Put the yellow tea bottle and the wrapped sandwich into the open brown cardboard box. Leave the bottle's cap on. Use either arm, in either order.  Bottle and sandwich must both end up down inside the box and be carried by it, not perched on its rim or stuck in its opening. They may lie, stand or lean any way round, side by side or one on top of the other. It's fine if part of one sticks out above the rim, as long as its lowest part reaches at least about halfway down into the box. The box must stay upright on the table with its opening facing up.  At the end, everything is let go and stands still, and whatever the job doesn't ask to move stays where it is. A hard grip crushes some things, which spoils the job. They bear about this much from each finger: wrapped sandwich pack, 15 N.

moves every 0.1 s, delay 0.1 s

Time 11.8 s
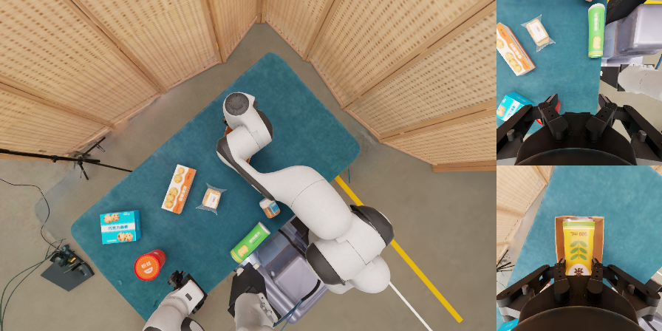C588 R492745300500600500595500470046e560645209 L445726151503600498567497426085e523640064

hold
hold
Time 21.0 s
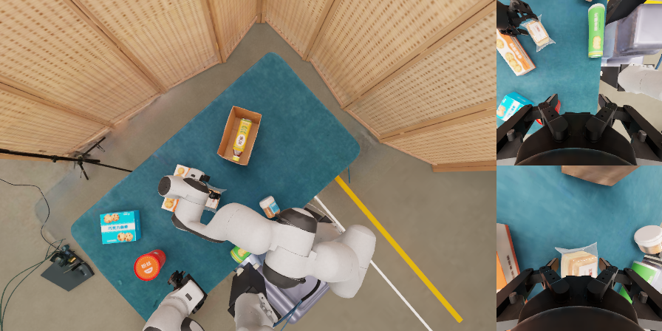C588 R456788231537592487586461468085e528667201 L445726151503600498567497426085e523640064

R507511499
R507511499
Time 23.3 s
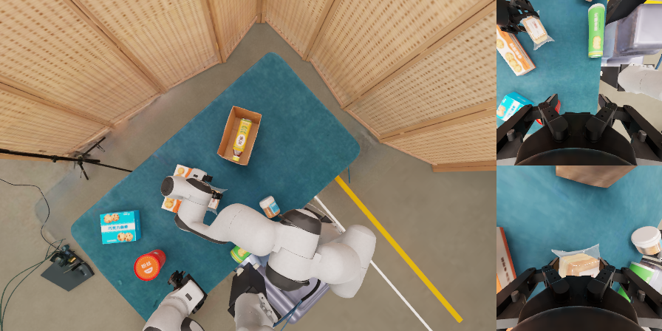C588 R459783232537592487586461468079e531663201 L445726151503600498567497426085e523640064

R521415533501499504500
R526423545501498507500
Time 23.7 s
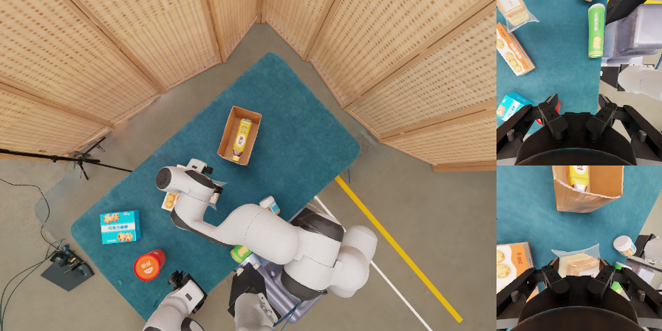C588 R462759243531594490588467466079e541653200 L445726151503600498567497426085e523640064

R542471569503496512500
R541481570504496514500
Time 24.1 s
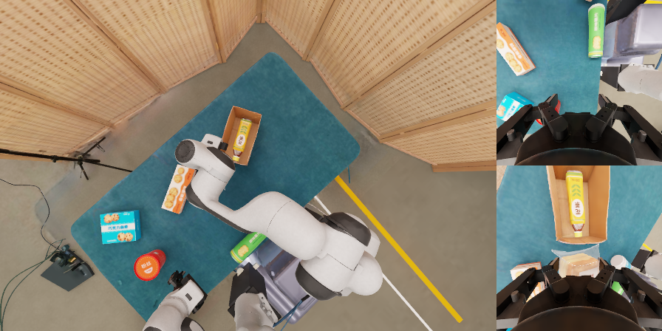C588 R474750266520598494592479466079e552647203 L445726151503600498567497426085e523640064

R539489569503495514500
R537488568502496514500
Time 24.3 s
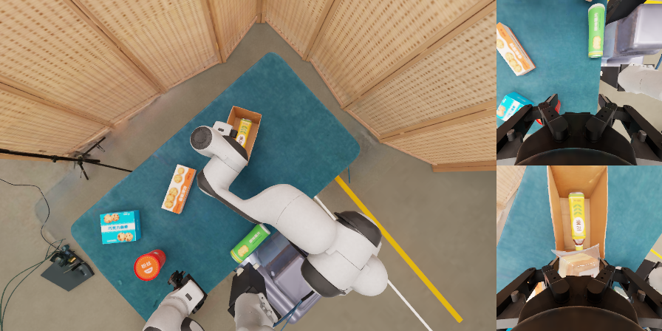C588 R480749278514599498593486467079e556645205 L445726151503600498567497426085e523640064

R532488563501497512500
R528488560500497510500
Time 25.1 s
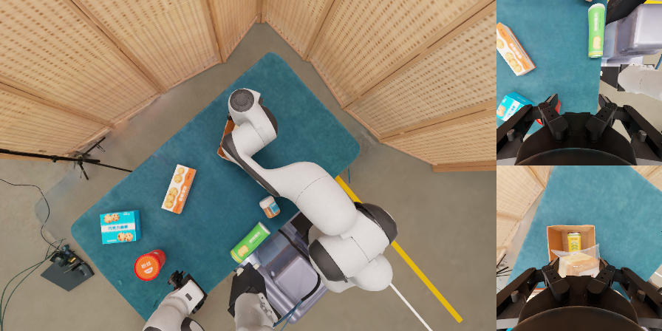C588 R497746305503600502595498469079e562645211 L445726151503600498567497426085e523640064

R489498504498498503500
R489497504498498503500
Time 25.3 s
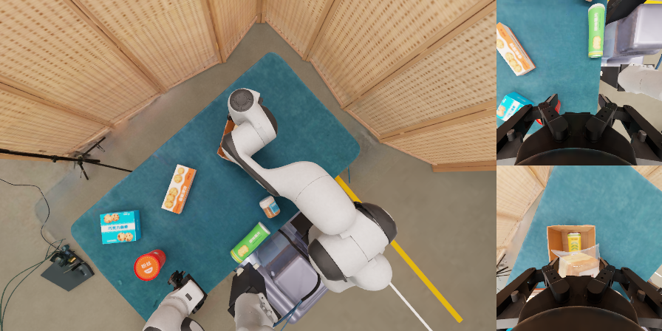C588 R497746305503600501595498469079e561646211 L445726151503600498567497426085e523640064

R491497504
R495498503
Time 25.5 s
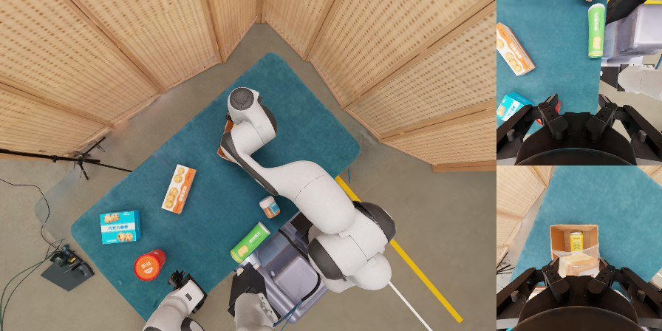C588 R495746305500600501595500470079e561646211 L445726151503600498567497426085e523640064

hold
hold
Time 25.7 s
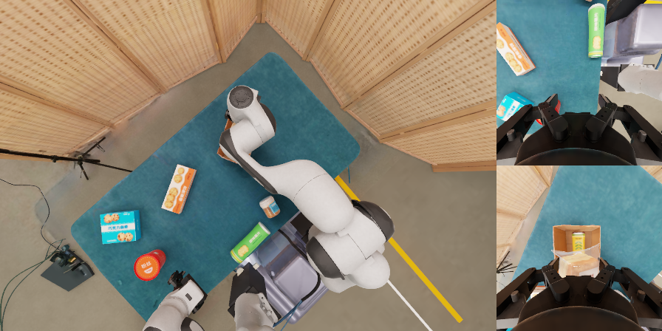C588 R494745306500600500595500470079e560647212 L445726151503600498567497426085e523640064

R501500498
R501500498
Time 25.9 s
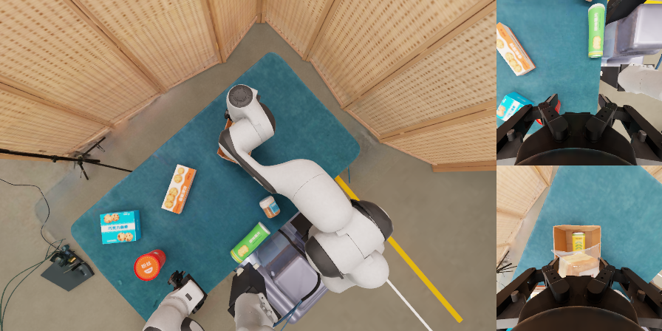C588 R494745306500600500596500470079e560647212 L445726151503600498567497426085e523640064

R501500498
hold
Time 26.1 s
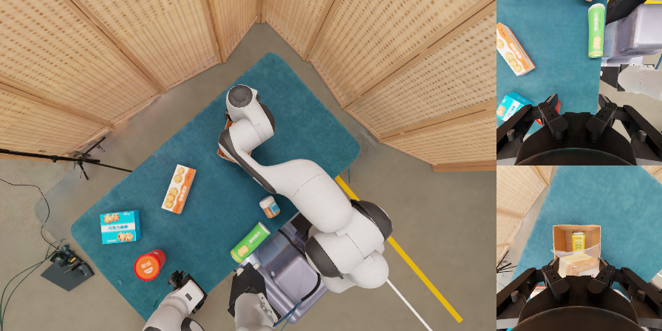C588 R494745306500600500596500471079e560647212 L445726151503600498567497426085e523640064

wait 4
R499508500
R497517501
R496534501
R496548502
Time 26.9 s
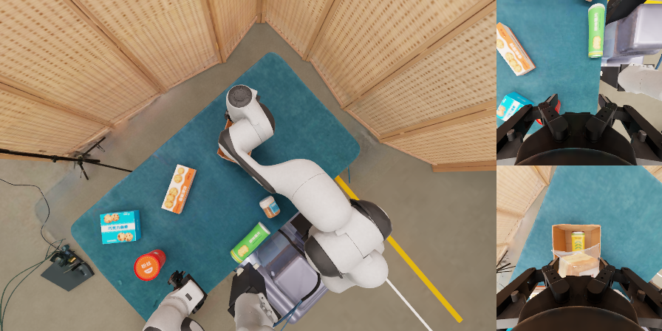C588 R494747306501600499596499471079e559648213 L445726151503600498567497426085e523640064

R496554502
R497555502
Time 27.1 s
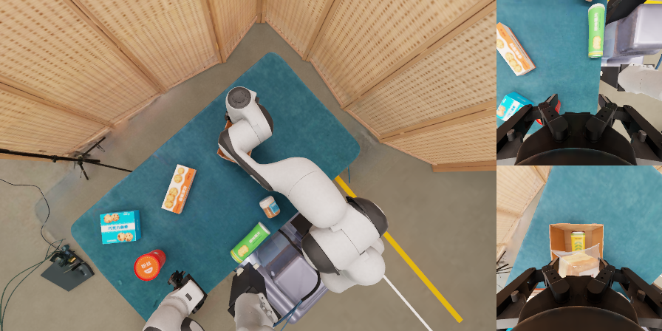C588 R494753306501600499595498470079e558649214 L445726151503600498567497426085e523640064

R497544501
R497533501
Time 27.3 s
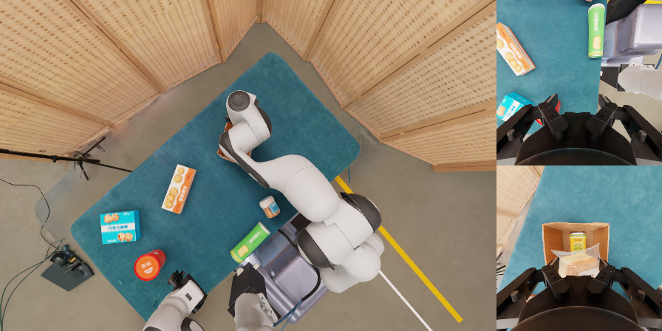C588 R494762306502600498595498470079e555652217 L445726151503600498567497426085e523640064

R496524500
R496518500
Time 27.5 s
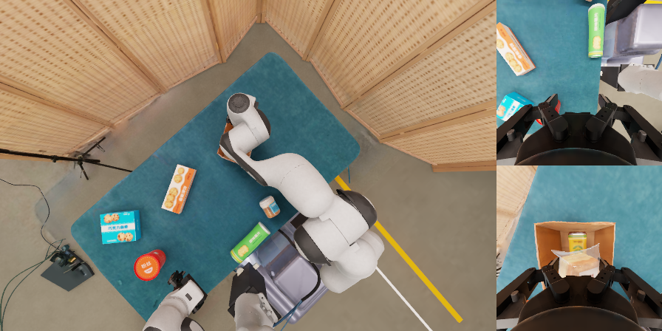C588 R494767306502600498595497470079e554654218 L445726151503600498567497426085e523640064

R496513499502499502506
R497509499502499502506
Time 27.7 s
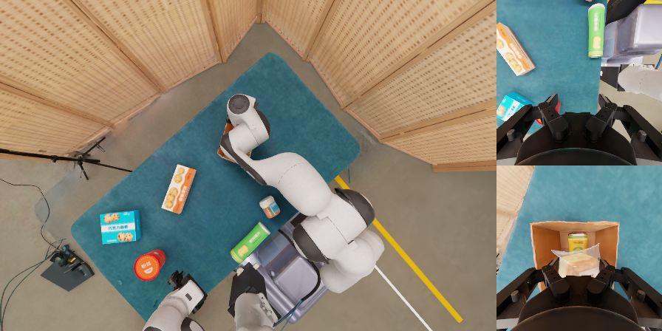C588 R494769306502600499595497470080e553655219 L445726151503600498567497426085e523640064

R497505499
R497504498
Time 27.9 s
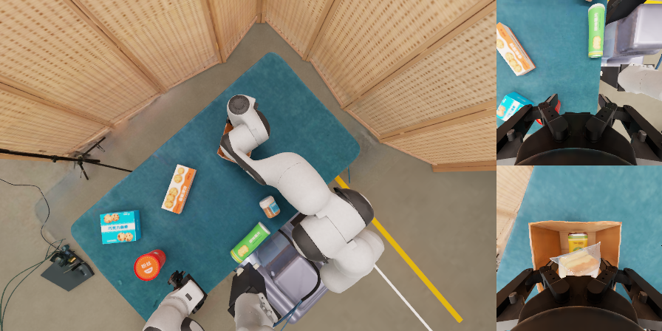C588 R494770307502600499595497470085e553655219 L445726151503600498567497426085e523640064

R497503498
R497503498
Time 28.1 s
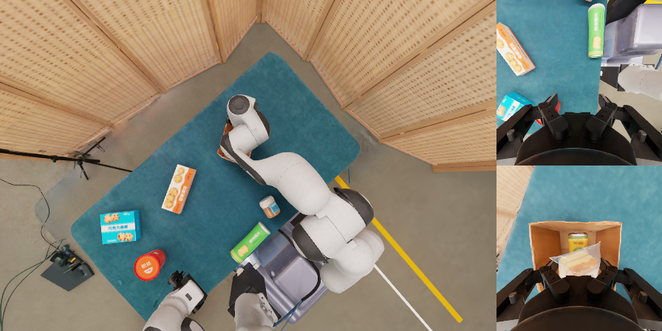C588 R494770307502600499595498470085e553655219 L445726151503600498567497426085e523640064

R498503498
R500502498
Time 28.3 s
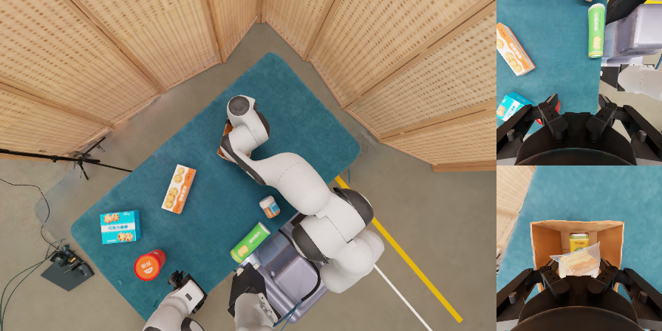C588 R493771307501600500595499470085e553655219 L445726151503600498567497426085e523640064

hold
R502499499
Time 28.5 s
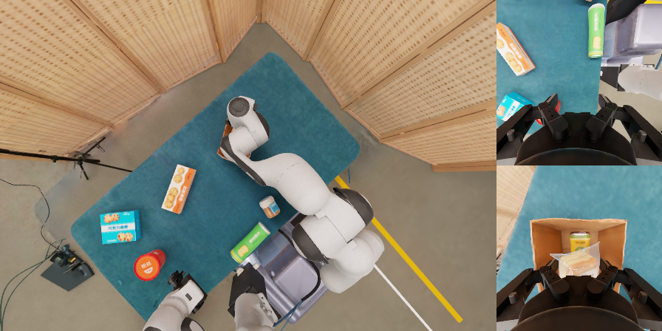C588 R493771306501600500596499470085e553655219 L445726151503600498567497426085e523640064

R502499499
R502499499
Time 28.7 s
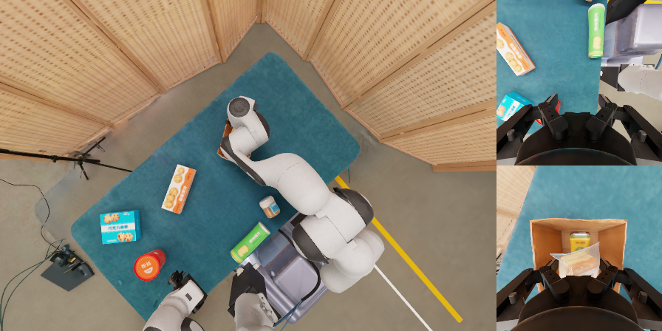C588 R493771306501600500596499470085e553655219 L445726151503600498567497426085e523640064

R502498500
R501497500
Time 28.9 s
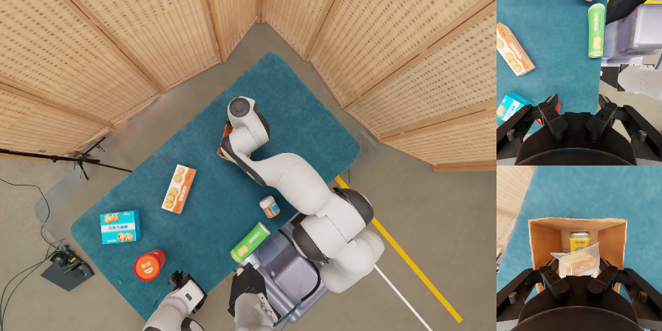C588 R493772306501600500596499470085e553655219 L445726151503600498567497426085e523640064

R501497500
R500498500
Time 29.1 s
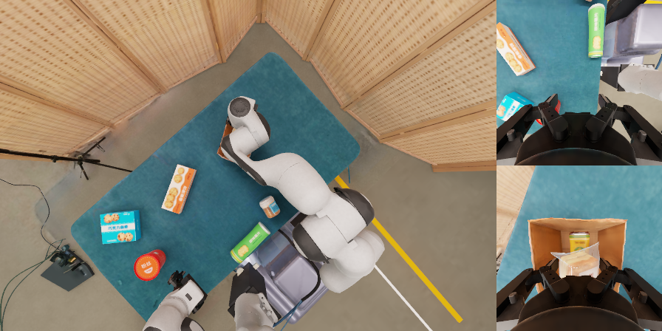C588 R493772306500600500596500470085e554655219 L445726151503600498567497426085e523640064

hold
hold
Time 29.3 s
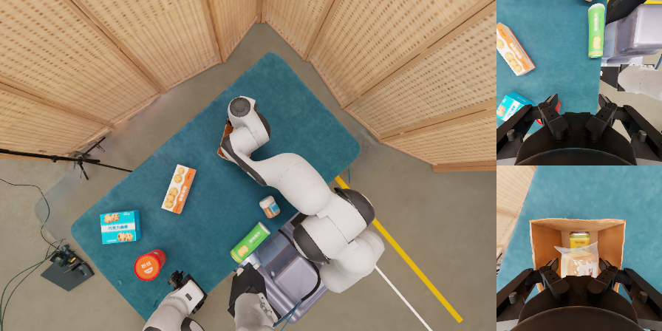C588 R493771306500600500596500470085e554655219 L445726151503600498567497426085e523640064

hold
hold
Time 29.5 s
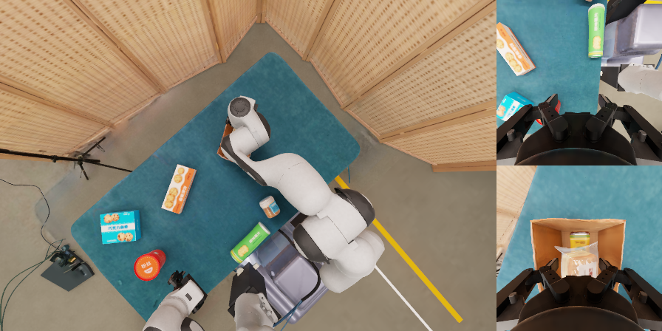C588 R493771306500600500596500470085e554654219 L445726151503600498567497426085e523640064

R502493498
R504486496
R504469496
R504454496
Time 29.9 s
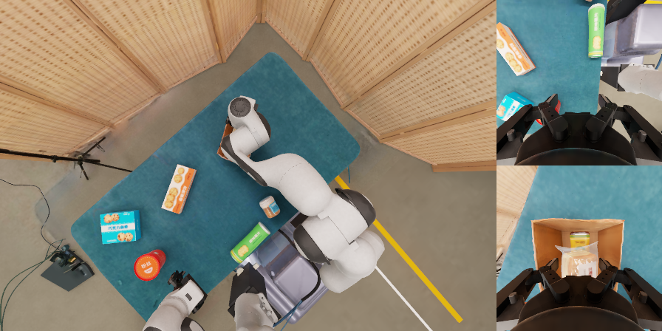C588 R493769306500600501596500470085e554654218 L445726151503600498567497426085e523640064

R504442497
R504435498
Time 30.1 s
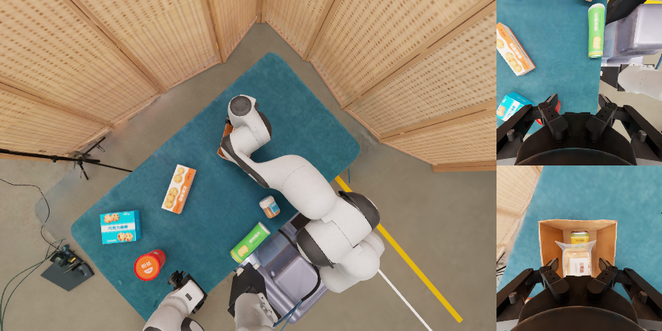C588 R493763305499600500596501471085e556651216 L445726151503600498567497426085e523640064

R502445502
R500457506
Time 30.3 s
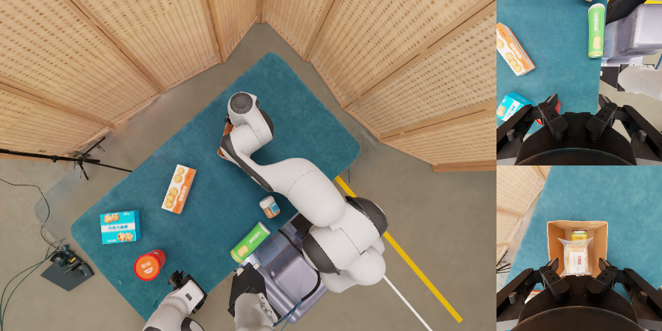C588 R493754305499600500596501471085e559648213 L445726151503600498567497426085e523640064

R499477507
R500492507
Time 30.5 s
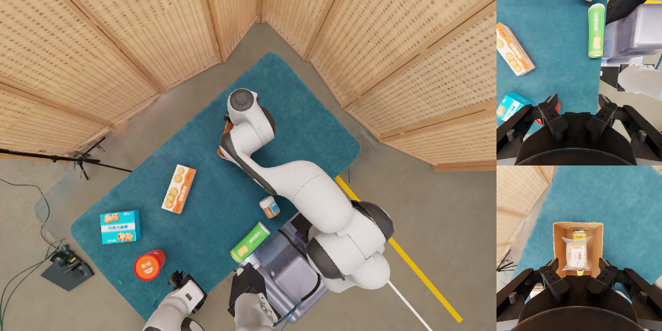C588 R493746305498600501596502471085e561646212 L445726151503600498567497426085e523640064

R500500506499501497500
R500502506499501497500
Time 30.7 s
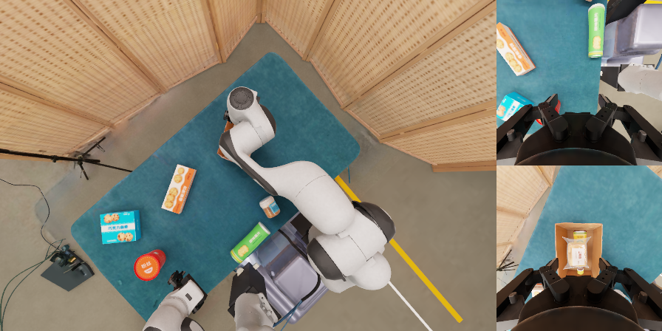C588 R493745305498600501596502471085e561646211 L445726151503600498567497426085e523640064

R500501506
R499501506
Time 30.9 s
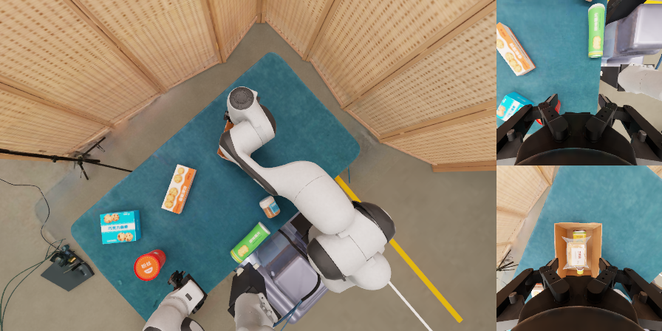C588 R493745305498600500596502471085e561646211 L445726151503600498567497426085e523640064

R499501507
R498502506
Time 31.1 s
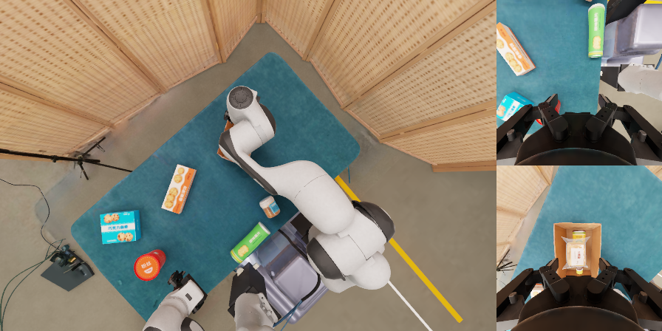C588 R494745305499600500596501471085e561646212 L445726151503600498567497426085e523640064

R499502505
R499501503
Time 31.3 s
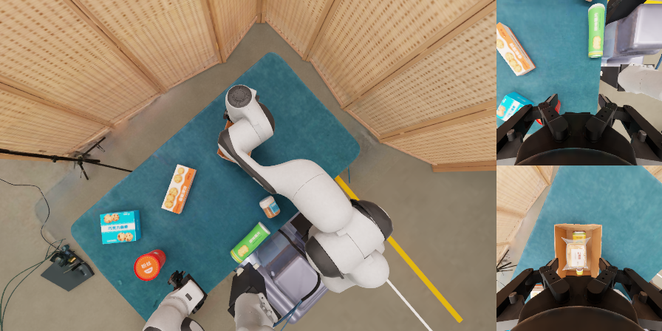C588 R493745306500600500596500471085e560647212 L445726151503600498567497426085e523640064

hold
hold
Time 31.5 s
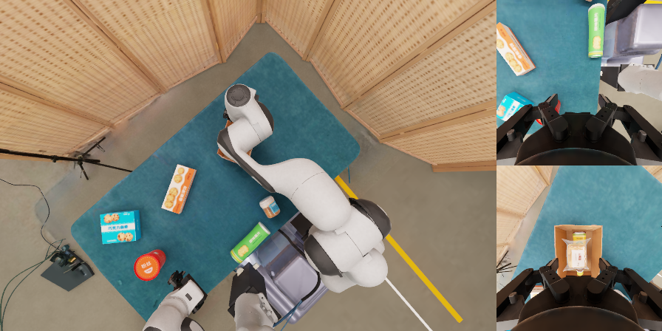C588 R493746306501600500596499471085e559648213 L445726151503600498567497426085e523640064

R501498499
R501499498
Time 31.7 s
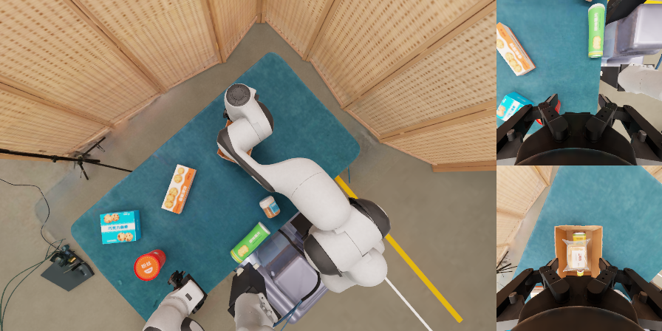C588 R493745307501600500596499470085e559648213 L445726151503600498567497426085e523640064

R501499498
R500499498
R500499498
R500499498
R500499498
R500499498
R501499498
R501499498
R501499498
R501499498
R501500498
R501500498
R502501498
R502501498
R501501499
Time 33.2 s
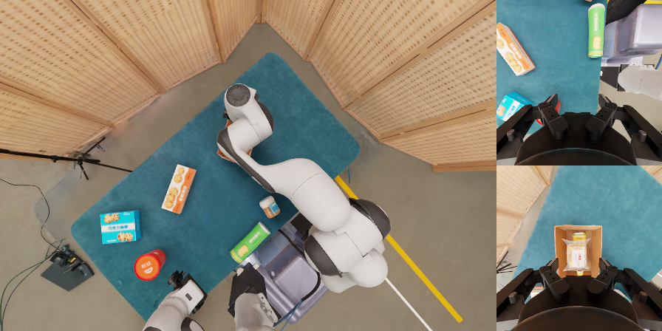C588 R493745306501600500596499470085e559648213 L445726151503600498567497426085e523640064

done
